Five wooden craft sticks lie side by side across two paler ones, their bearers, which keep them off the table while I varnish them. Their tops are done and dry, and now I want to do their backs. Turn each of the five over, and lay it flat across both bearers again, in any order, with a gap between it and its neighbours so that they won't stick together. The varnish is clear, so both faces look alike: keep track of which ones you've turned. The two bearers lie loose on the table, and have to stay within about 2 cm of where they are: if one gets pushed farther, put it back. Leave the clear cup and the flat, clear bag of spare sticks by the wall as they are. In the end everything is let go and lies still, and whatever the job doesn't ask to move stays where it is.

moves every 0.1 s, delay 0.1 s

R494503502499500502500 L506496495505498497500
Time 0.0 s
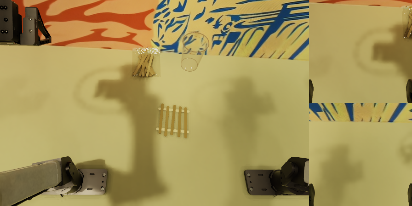C564 R609572324503587549600499495098 L431572323501588547600500498098

R488506505498501503500 L512492490509497494500
R469516510495500507487 L524496491514493486494
R453524514493501510487 L535501494518490478494
R437533514490502512480 L545513501517488467491
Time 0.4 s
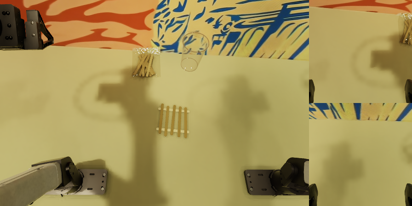C564 R602575326499589546600502499089 L434572322504583556600495502094

R428538511488504512486 L549521507515487459494
R423541503487505510480 L552524513510489452491
R423543496486507509486 L553524516506492449494
R425544486486508506480 L554528521499496448491
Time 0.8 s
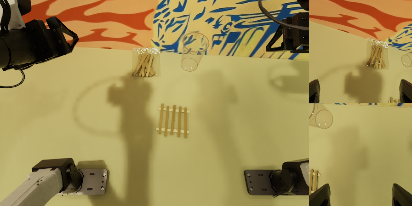C564 R580585329487593535599512504065 L447578327520565573593465506084

R426545481487509504486 L555534524493499447494
R430547472488509502480 L556531522489504448491
R433549467488509501486 L557528518487507449494
R440553460489509499480 L556523511485511451491
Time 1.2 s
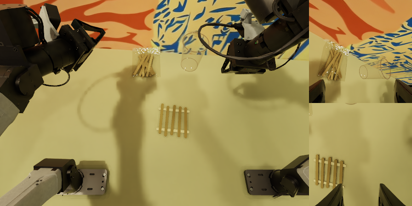C564 R549603321482596520598518502035 L465588340549540577560420503072

R444556458490509498486 L554522506483514454494
R455560457492509496494 L549526502480517459500
R464561460494509496500 L546528498478519463500
R481557470495509494500 L539528494478519470500
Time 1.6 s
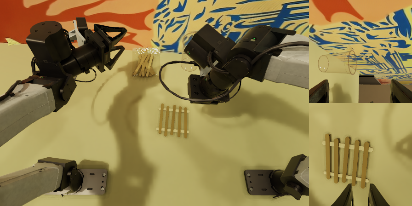C564 R531619309483598511598518500019 L480593345570519569525403502065

R492553480495508493500 L533526491479518476500
R501537491497506493500 L523519491484514483500
R504525496498503494500 L516513491488511488500
R503511499500501496500 L509507494492506494500
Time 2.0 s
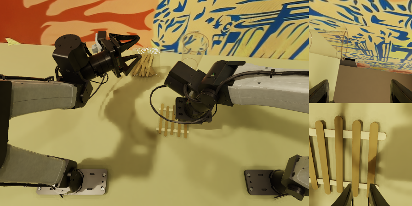C564 R525637300490599504599511494019 L491601345584507554498401515065

R501506500 L504503496496503497500
R501504500 L502500497
R500503500 L502500497
R501503500 L502500498
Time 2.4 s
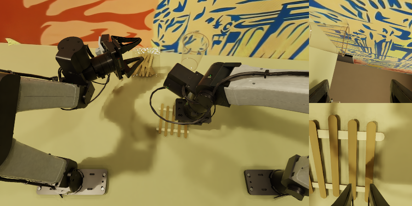C564 R526639300491600504599509493019 L492602345585506552495402520065

R500503500 L502500498
R500503500 L502500498
R500503500 L502500498
R500503500 L502500498
R500503500 L502500498
R500502500 L502500498
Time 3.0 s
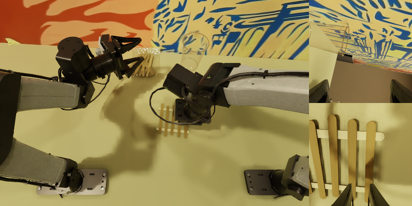C564 R526639300492600504599509494019 L492602345585506552495402520065

hold
hold
hold
R496496503500501501500
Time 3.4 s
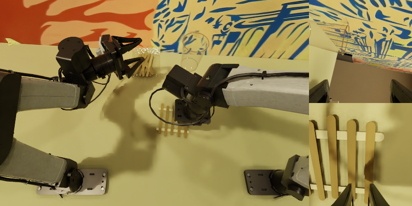C564 R526639300492600505599508493019 L492602344586506551494402520065

R491492505500502502500
R492497503499502500500
R493501501499502499500
R502510496497500496500
R509515492496499495500
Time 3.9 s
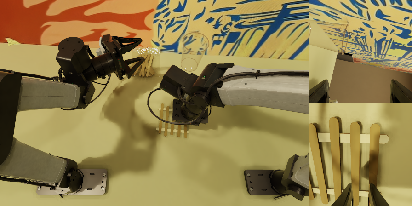C564 R525640300493600504599507492019 L492602344586506551495402520065

R508510494497499496500
R507506495498499497500
R504502497
R503501497
